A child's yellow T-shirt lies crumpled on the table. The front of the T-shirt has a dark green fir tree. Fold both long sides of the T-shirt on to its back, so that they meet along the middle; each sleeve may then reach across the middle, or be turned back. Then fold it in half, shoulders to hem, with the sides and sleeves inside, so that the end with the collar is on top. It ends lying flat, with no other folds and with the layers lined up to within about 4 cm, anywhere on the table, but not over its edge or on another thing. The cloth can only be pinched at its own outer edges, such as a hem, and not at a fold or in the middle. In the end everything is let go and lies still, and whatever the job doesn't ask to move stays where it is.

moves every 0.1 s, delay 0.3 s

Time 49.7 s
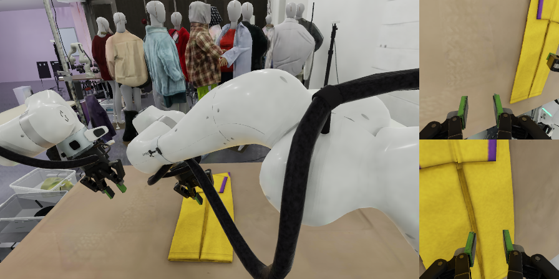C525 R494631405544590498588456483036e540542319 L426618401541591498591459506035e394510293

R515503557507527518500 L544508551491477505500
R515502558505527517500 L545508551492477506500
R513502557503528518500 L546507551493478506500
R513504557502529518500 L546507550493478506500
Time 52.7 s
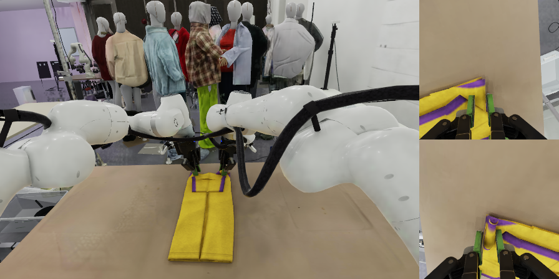C525 R508643460478598503529509405015e558556346 L481643462521598500538492592014e413561356

R501507496499500499487 L499508496499500501488
R501507496 L499508496
R501507496 L499508496
R501507496 L499508496
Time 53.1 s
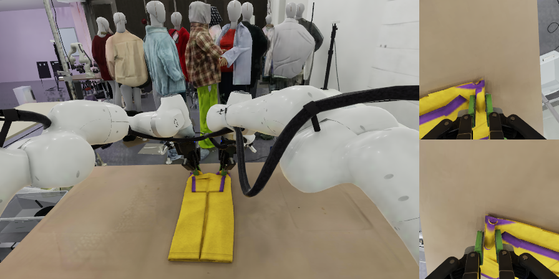C525 R508643460478598502529509405014e558557346 L481643462521598500538492592012e413561356

R501507496 L499508496
R501507496 L499508496
R501507496 L499508496
R500496490 L499497491
R500484485 L499485485
R499463474 L498464475
R500448472499500500489 L498448472
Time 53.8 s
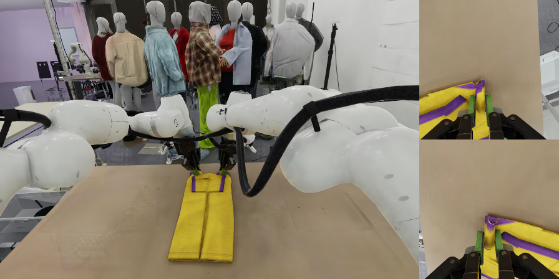C525 R508643459478598502529509405013e558555345 L481643462521598500538492592012e413560355

R501443468499500500489 L496443468
R501446469500500500489 L498446468
R500450465503500499490 L498450466502500500490
R499451461506500499490 L497452462505500499490
